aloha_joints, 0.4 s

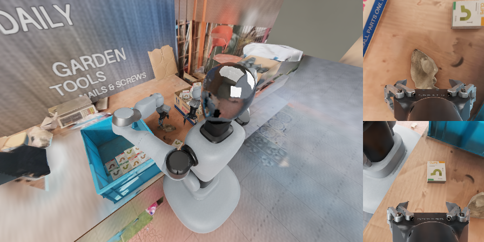R joints -129 -27 76 114 35 -8 -59, 326 -164 134, -17 40 -90, 92 39 0, 87. L joints 148 75 -99 -78 -11 -7 65, 515 -46 102, 2 -15 -99, -39 91 -14, 98. Camera -190 343 991, 52 -43 -74, -63 -77 0
[2.581, 1.307, -1.733, -1.365, -0.193, -0.122, 1.128, 0.96, -2.252, -0.469, 1.332, 1.988, 0.619, -0.145, -1.024, 0.86]

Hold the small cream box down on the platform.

[2.573, 1.285, -1.745, -1.391, -0.198, -0.127, 1.122, 0.96, -2.252, -0.469, 1.332, 1.988, 0.619, -0.145, -1.024, 0.86]
